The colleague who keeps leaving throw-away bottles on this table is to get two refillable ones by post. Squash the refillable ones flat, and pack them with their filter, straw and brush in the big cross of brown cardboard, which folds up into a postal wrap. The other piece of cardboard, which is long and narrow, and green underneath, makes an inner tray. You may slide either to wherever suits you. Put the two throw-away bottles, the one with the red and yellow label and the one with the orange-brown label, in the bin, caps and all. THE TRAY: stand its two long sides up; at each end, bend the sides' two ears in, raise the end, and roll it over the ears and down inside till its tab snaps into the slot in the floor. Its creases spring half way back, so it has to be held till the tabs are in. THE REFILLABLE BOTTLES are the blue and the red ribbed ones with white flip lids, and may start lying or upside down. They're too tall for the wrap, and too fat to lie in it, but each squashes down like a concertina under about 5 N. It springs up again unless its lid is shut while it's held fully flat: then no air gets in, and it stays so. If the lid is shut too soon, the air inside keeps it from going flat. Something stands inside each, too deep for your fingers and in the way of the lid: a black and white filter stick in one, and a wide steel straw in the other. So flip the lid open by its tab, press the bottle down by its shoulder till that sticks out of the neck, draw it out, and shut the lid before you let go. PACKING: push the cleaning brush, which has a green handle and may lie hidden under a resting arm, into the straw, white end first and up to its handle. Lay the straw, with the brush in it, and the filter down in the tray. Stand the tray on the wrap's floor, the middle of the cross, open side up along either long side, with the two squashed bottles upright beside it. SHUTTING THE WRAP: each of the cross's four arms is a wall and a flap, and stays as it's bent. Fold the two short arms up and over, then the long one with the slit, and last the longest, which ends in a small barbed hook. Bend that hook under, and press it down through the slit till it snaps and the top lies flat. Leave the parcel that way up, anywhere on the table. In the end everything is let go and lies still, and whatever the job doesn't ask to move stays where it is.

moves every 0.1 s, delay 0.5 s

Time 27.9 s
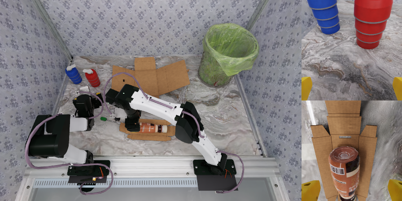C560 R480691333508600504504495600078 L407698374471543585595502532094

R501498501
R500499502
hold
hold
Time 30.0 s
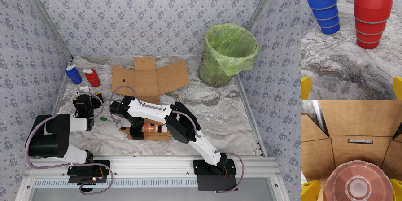C560 R486710328520598498503502600078 L407698374471543585595502532094

R495491505504498506485
R496490505504498505492
R497489504503499505500
R497490504503499504500
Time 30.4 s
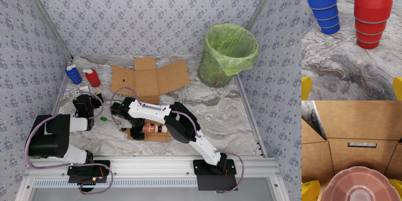C560 R486711328520598498503502600078 L407698374471543585595502532094

R499494503
R500499502501499500482
R502502501500499499482
R502502500500500498490
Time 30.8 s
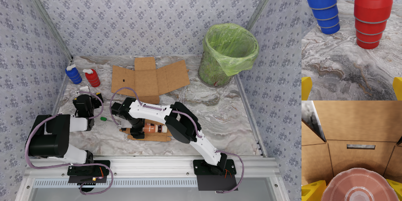C560 R485710329517599499502500600064 L407698374471543585595502532094

R502502500500500498493
R502502500500500499493
R502502500500500499493
R502502500500500499476
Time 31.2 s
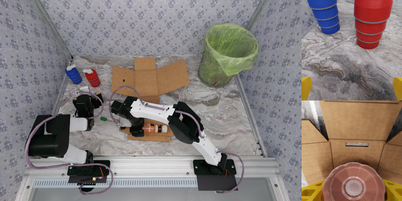C560 R484708329514599501502499600053 L407698374471543585595502532094

R502502500
R502502500
R502502500
R502502500
R502502500
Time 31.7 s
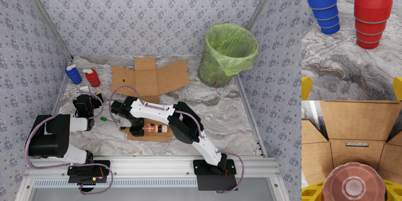C560 R484708329514599501502499600052 L407698374471543585595502532094

R502502500
R501502500
R501502500
hold
R501502500
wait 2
R503479502
R504457504501500500490
R514441516505501504490
R520430527509501509490
R531428534513501512490
R538432536515501512490
R541441533517500511490
R537447534518499512490
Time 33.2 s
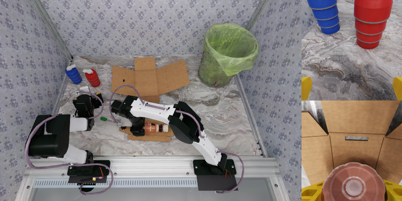C560 R486704331515599501502498600052 L407698374471543585595502532094

R536448533520499512490
R536446534522500513490
R537445533523501513490
R538444532524502512490
